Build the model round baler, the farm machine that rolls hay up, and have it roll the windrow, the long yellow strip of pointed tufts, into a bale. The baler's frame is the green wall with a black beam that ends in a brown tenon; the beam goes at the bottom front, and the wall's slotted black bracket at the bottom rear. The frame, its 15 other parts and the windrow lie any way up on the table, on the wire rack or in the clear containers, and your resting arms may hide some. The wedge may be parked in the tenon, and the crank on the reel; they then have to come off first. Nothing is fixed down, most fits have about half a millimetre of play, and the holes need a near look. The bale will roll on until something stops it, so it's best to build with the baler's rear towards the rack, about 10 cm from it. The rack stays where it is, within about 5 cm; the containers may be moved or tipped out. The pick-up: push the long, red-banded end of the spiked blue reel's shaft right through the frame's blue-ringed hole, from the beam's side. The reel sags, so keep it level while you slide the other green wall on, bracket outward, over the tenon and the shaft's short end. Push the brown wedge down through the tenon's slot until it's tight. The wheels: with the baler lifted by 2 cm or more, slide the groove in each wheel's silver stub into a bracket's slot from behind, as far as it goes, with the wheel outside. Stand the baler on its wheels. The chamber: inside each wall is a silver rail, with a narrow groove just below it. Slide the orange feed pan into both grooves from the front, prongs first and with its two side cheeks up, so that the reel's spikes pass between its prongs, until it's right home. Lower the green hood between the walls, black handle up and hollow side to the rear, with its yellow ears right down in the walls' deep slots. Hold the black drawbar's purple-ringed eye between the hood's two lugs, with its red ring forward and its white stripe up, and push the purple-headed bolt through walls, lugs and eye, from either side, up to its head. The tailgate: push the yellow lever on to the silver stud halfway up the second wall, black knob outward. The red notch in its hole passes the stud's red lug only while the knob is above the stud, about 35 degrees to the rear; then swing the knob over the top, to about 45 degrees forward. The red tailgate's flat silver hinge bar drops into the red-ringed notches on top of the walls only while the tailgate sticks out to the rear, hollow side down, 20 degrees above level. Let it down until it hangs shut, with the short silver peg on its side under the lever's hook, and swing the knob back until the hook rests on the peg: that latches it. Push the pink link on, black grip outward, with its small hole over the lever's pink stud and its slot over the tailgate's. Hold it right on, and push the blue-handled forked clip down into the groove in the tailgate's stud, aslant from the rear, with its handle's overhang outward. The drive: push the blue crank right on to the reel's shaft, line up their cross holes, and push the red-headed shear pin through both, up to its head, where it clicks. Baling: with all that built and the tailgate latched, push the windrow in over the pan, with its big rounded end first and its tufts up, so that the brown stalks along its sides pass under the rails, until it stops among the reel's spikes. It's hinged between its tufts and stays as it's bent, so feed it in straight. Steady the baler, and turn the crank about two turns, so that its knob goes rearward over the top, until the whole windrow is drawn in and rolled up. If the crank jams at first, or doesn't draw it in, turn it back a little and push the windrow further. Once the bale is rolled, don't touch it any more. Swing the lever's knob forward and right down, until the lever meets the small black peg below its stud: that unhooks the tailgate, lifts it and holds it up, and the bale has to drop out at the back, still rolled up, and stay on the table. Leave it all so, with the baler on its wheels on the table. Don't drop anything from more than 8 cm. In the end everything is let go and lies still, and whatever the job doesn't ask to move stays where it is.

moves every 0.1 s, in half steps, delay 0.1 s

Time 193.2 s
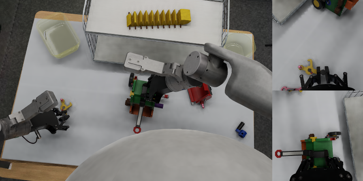C571 R507725331450586510519500598024e599639278 L446745318560571537552500415010e387634252

L500484504
L500486504
L500486504
L500486504
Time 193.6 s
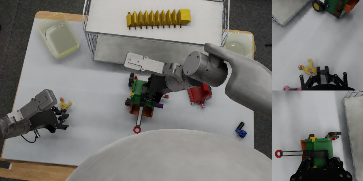C571 R507725331450586510519500598024e599639278 L447742318560571537552500415010e386632252

L500488504
L500494504
L500498504
hold
